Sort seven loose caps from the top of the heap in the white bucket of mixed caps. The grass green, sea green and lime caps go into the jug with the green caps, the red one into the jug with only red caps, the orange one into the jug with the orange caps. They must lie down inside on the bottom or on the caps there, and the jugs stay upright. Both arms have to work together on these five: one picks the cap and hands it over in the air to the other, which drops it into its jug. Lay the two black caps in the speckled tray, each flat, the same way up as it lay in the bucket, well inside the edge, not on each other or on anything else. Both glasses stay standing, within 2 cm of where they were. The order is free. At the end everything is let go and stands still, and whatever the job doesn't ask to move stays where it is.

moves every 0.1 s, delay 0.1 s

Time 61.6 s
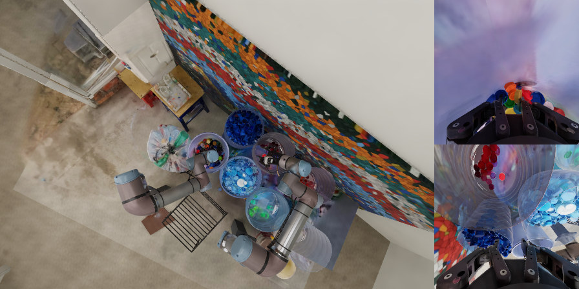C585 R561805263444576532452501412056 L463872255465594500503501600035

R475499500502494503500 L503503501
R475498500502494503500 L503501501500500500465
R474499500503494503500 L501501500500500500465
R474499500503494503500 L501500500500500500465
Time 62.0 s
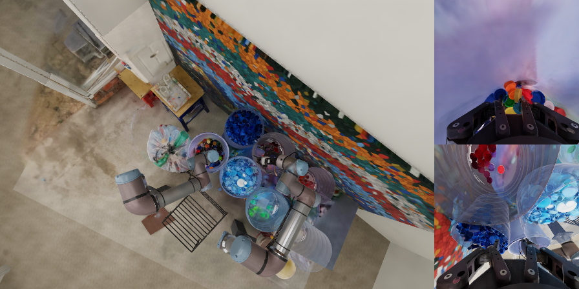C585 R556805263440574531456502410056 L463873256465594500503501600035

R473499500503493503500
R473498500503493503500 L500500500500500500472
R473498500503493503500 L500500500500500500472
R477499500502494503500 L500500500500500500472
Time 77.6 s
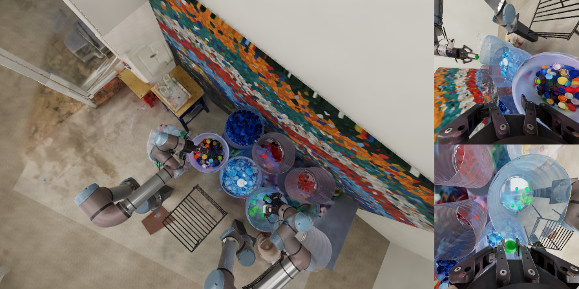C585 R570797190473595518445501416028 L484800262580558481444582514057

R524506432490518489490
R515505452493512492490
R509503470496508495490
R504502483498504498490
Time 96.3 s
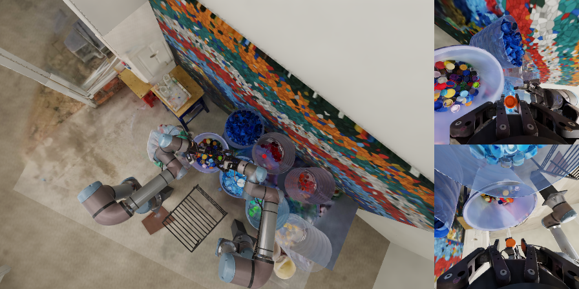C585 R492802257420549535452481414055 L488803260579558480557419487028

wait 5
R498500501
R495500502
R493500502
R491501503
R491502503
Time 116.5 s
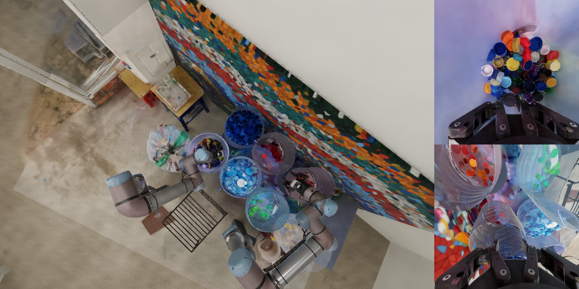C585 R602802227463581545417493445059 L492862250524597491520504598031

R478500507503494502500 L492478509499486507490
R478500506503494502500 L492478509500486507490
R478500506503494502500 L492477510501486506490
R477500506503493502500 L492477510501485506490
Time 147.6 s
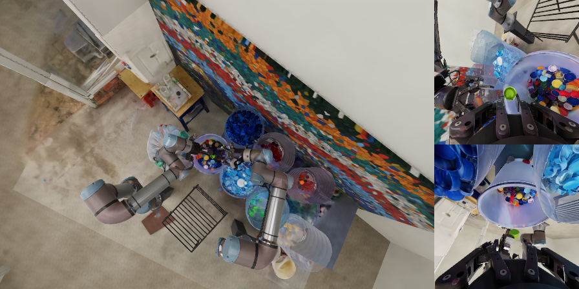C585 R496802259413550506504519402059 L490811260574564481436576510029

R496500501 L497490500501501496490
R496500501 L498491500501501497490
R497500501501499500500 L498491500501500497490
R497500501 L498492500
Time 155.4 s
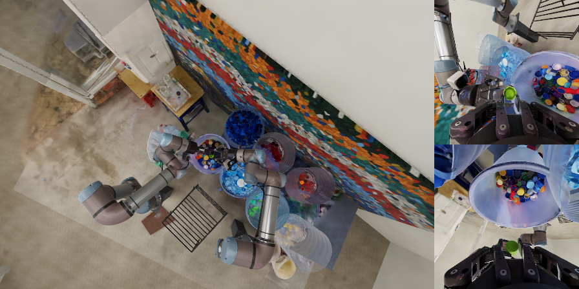C585 R487806258413548505506521402039 L488804260579558480444582513029

R499500499500499500521
R499499500500500500514
hold
hold
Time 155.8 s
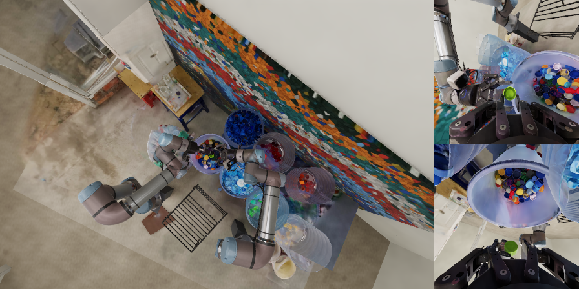C585 R487806258413549504507520402060 L488804260579558480444582513029

hold
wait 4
R503495500500498507500 L500496499
R506490500499497514500 L500493499
R509486500499496520500 L500489499
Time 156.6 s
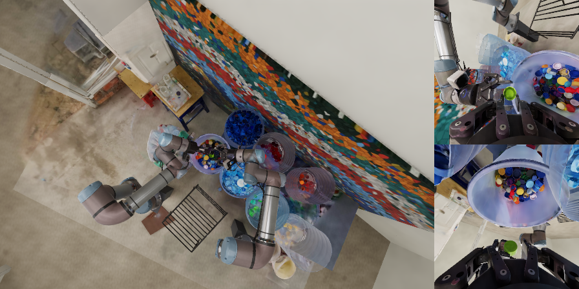C585 R487805258412547504507521402060 L488803260579558480444582513029

R511484500498495524500 L500486499
R509487501499496520500 L500489499
R507491501499498514500 L500492499
R504495501499499508500 L500496499
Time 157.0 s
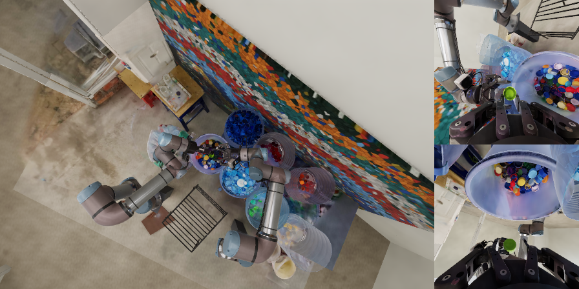C585 R489802258405532500507521402060 L488801260579558480444582513029

R503498501500500504500 L500498499
hold
hold
hold
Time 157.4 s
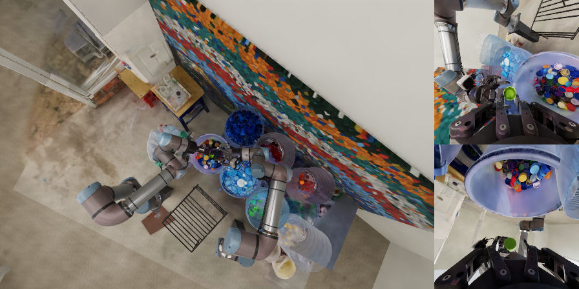C585 R489800258404527499507521402060 L488800260579558480444582513029

hold
hold
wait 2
R498501500
R497501499
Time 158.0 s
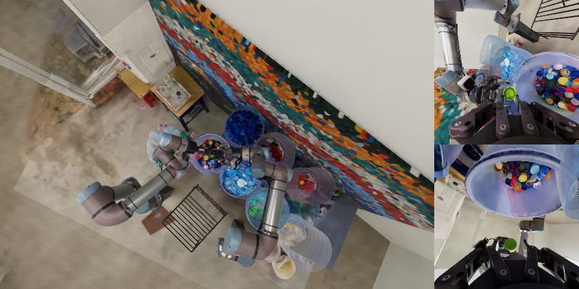C585 R490801258404527499506521402060 L488800260579558480444582513029

R496501499
R495501498
R494501498
R494500498
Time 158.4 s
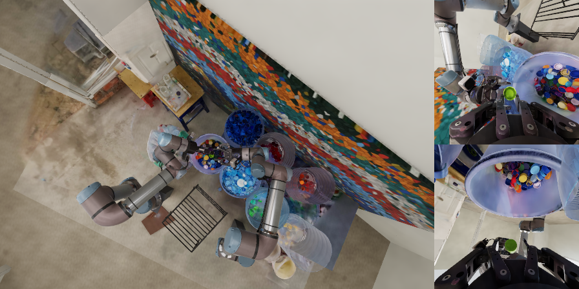C585 R489801258404527500506521402060 L488800260579558480444582513029

R494500498
R494500498
R495500499
R495500499
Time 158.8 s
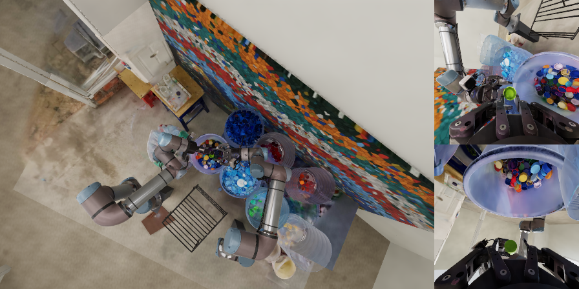C585 R488802258404527500506521402060 L488800260579558480444582513029

R495500499
R495500499
R494500499
R495499498
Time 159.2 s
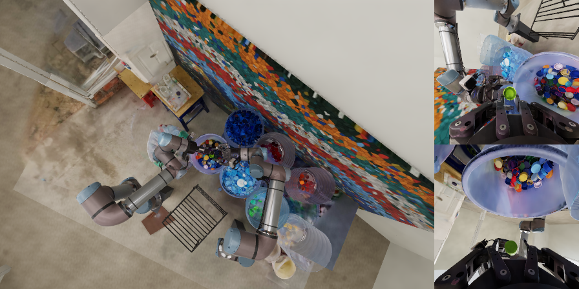C585 R488802258404527500506521402060 L488800260579558480444582513029

R496499498500500500460
R497499498500500500460
R498499499500500500460
R498499499
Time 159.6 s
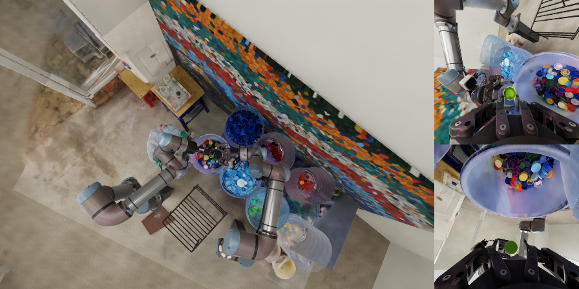C585 R487802258404527500506521402053 L488800260579558480444582513029

R498498499500499500460
R498498499500499500469
R498498499500499500469
R498498500500500500469
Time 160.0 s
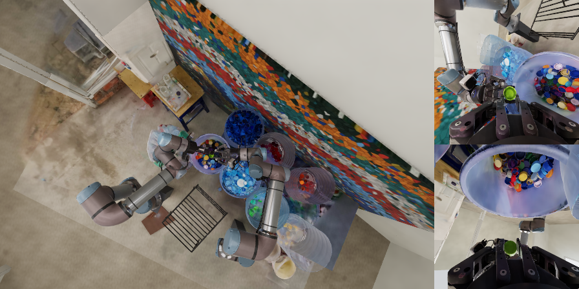C585 R487802258404527499507521402031 L488800260579558480444582513029

R498499500
hold
hold
hold
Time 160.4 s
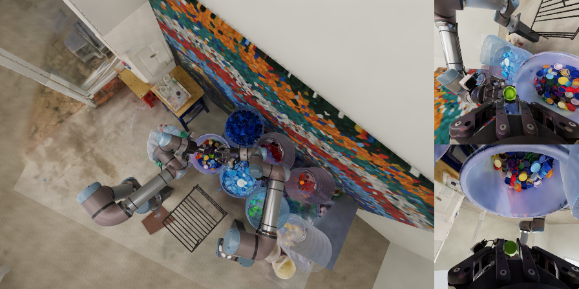C585 R487802258404527499507521402031 L488800260579558480444582513029

hold
hold
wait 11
L500500500500500499524
L500500500500500499524
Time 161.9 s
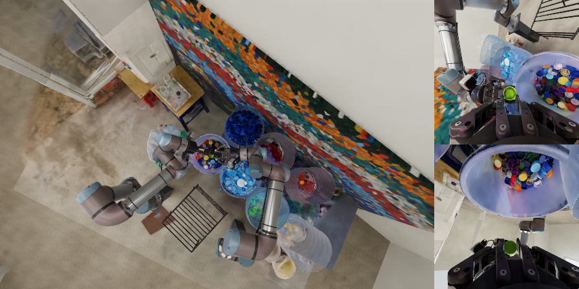C585 R487802258404527499506521402031 L488800260579558480444582513029

L499499500500500499524
L499499500500500500524
L495496501500500500522
L490493503500500500507
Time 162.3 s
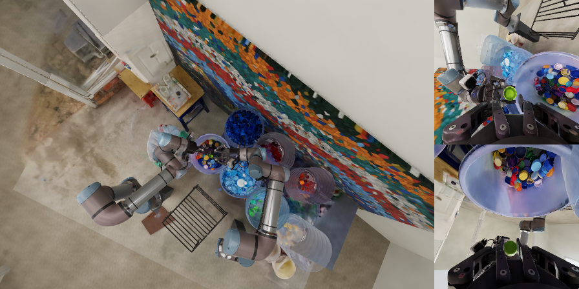C585 R486802258404527499507521402032 L488800260580557480444582513045

L486489504
L484486504
L487488503
L491491502
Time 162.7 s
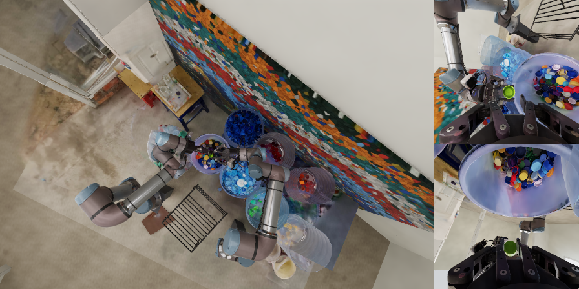C585 R486802258404527499507521402032 L486799261579558480444582513052

L495494501
L497495501
L499497501
L500498500
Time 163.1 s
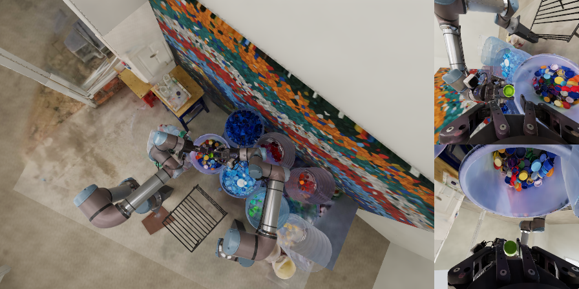C585 R486802258404527499506521402032 L484797261579557480444582513052

hold
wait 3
R505498497500500499490
R520495489499501496490
R543490475497503490490
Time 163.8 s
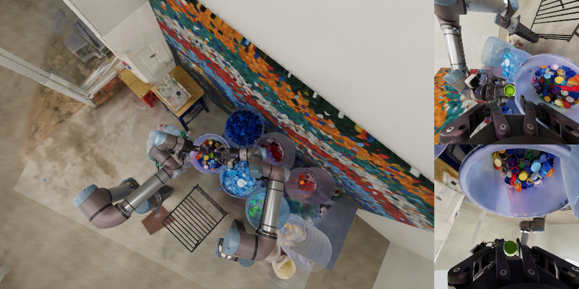C585 R486802258404527499507521402032 L484796261580557480444582513052

R569485459494506483490
R594483440491510476490
R615484422488514469490
R594488434490513475490
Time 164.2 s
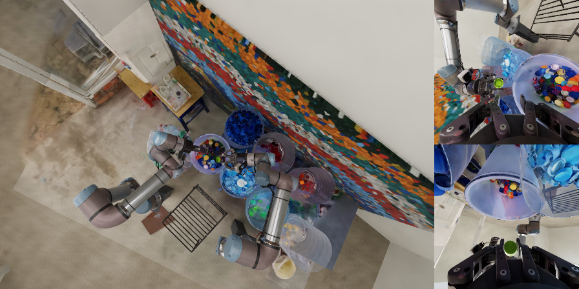C585 R501798249408539502505516401032 L484796261580557480444582513052

R603492421488517471490
R611496408486522467490
R589498424488519473490
R598501410485525468490
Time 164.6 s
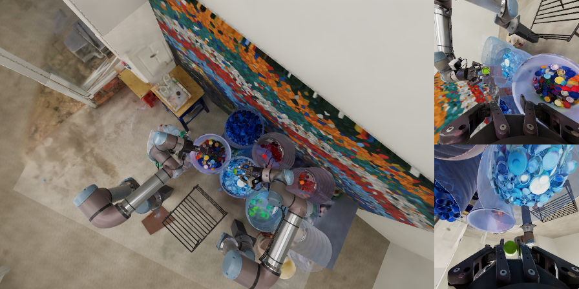C585 R523796233419558507496508400032 L484796261580557480444582513052

R602505398483530465490
R581505417486525472490
R584506405485531469490
R582507399484534468490
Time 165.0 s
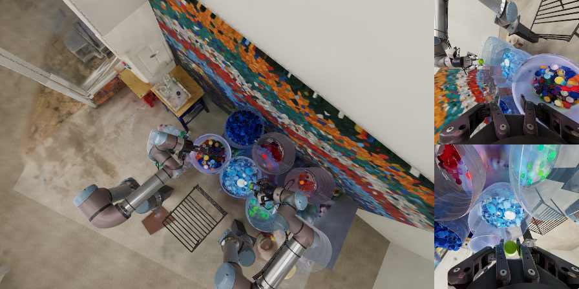C585 R550796208442580514474498404032 L484796261580557480444582513052

R563506420487528475490
R561506415487530474490
R554506418487530476490
R548505423488528478490
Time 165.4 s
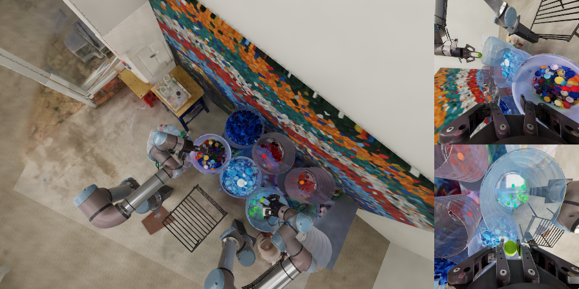C585 R565798190464592516452496412032 L484796261580557480444582513052

R538504437491523482490
R525503457494516488490
R514502475496510493490
R507501487498505496490
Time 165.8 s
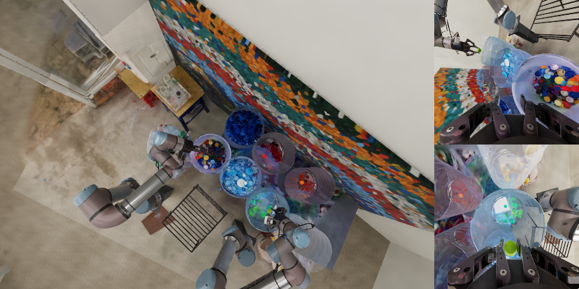C585 R576799172484598513434499425032 L484796261580557480444582513052

R503501494499503498490
R502500497
hold
hold
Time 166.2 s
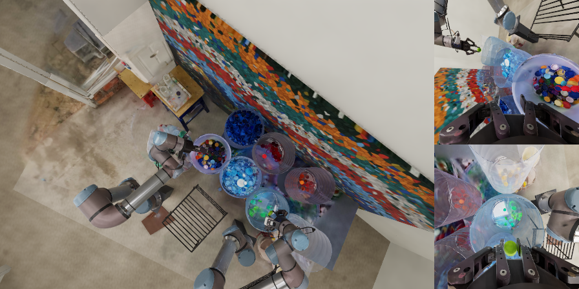C585 R578799169487598512431500428032 L484796261580557480444582513052

hold
hold
hold
R500505500495499495490 L499505501498497504460
R500511500489499489490 L498511502495494508460
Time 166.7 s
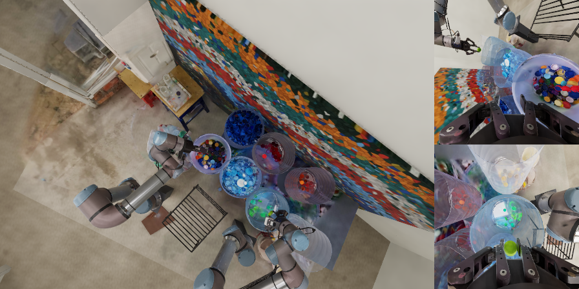C585 R578799169488599512430500428031 L484796261580557480444582513052

R501516500484499484490 L496517503492490512460
R501519499481500481490 L496521503490488514490
R502520499480500479490 L495523504488486516469
R502521499479500478490 L495524504488485517484
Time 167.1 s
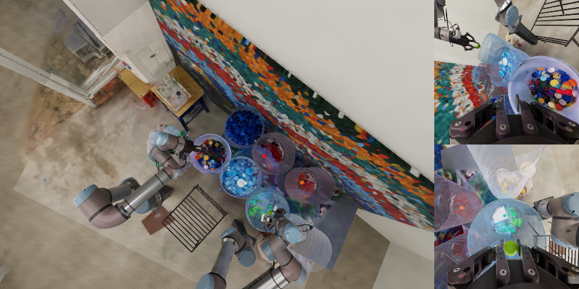C585 R578802169497600503431500428031 L483799262577562482438578506028

R502521499479500477490 L495524504488483517500
R502520500479499477490 L495524504488482518500
R501520500479499477490 L495524503488481518500
R501520500479499477490 L494524503488480518500
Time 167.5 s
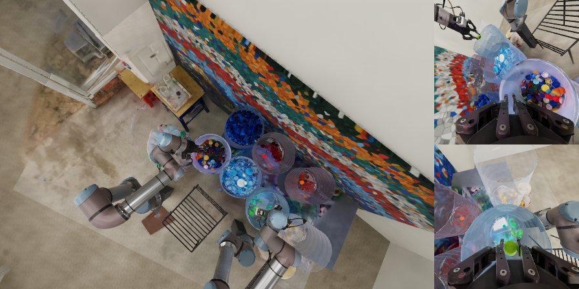C585 R579807168517597483430499428031 L482806263568571485427567488012

R501515500484499482526 L494524503489479519500
R500510500489500488526 L494524504489478519500
R500506500493500493526 L494524504490477519500
R499503500496500496526 L494524504491477519500
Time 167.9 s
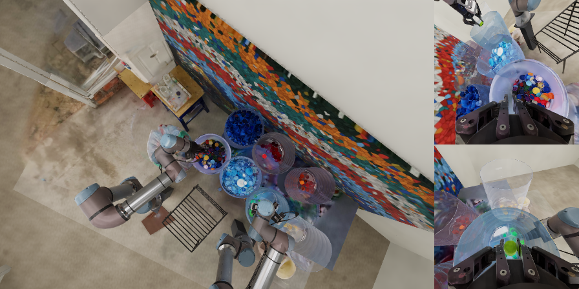C585 R579811168532590470431500428035 L480811264559580489421553469012

R499496500502500502518 L495525504491476519500
R499490501507500507500 L495525504492475519500
R499484501511499511500 L495525504493474518500
R499479502514500514500 L494525504494473518500
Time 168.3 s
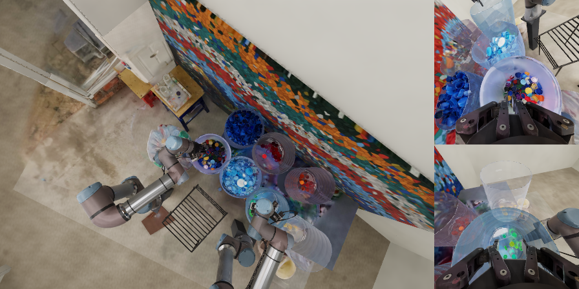C585 R579811168531590469431500428057 L479817265547588493422538450012

R499476502515500515500 L494525504494472518500
R499475502516500516500 L494525504495472518500
R499474502516500516500 L494525504496471517500
R498474502516500516500 L494525504497471517500
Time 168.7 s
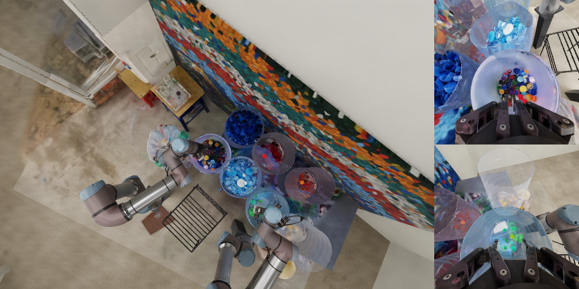C585 R579807168522595478431500428057 L478822266537593497430526433012

R498474502517500516500 L494525504498470517500
R498474502517500516500 L494524504499470516500
R498474502517500516500 L494524504500470516500
R499473503517500516500 L494524504501470515500
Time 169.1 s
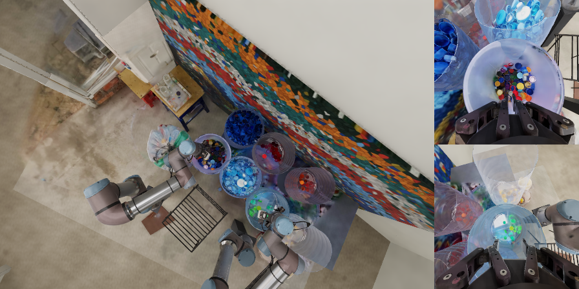C585 R578801168507600493430499428057 L476829267521598503448514416012

R499473503517499516500 L494524504503469515500
R499473503517499516500 L494524504503469515500
R499479502513500512500 L494524504505469514500
R499485502509500508500 L494524504505469514500
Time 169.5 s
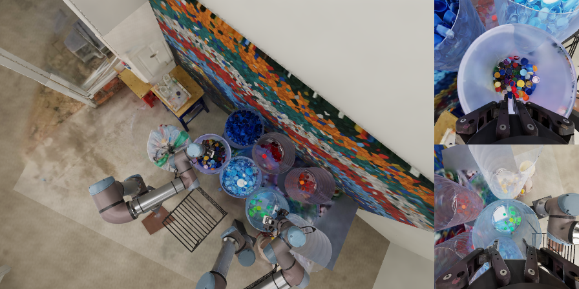C585 R578795169493600506431499428057 L475834268507599508470510405012

R500490501505500505500 L494524504506470513500
R500494501503500502500 L494524504507470512500
R500496501 L494524504508470512500
R500497501 L494524504509470511500
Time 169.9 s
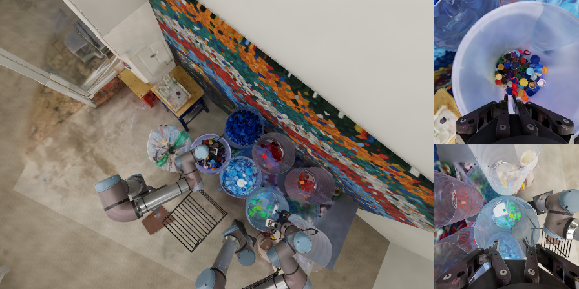C585 R578792169488599511431499428057 L473839269495599512490512401012

R500498501 L494524504510471510500
L494524504511471510500
L494524504512472509500
L494524504512473509500
